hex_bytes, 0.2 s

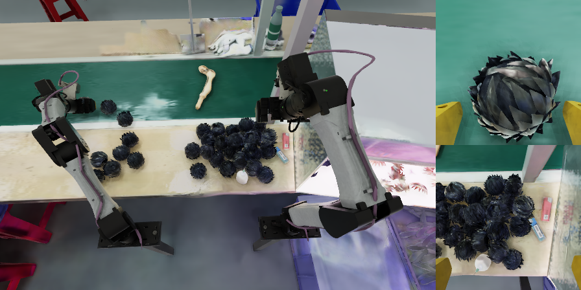R 183 545 411, -3 87 48, 100 1 5, 94. L -621 831 670, -2 77 64, 100 -1 4, 83. Camera 865, 0 87 49, 100 0 0

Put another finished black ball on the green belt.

8008008008008008000008BB8976AE8127C87F11CB
